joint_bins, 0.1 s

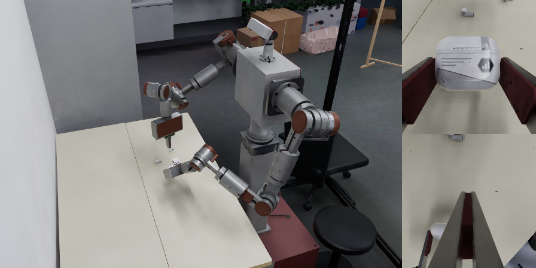R joints 153 -92 -124 -79 41 129 120, 439 -121 145, -1 3 -100, -95 -30 0, 0. L joints -105 -91 137 -104 -34 70 27, 451 -4 76, 13 -75 -65, -98 -18 1, 53. Camera 827 1413 1290, -28 -78 -56, -94 34 0

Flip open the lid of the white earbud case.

129 118 125 144 122 118 134 0 128 128 128 128 128 128 128 39
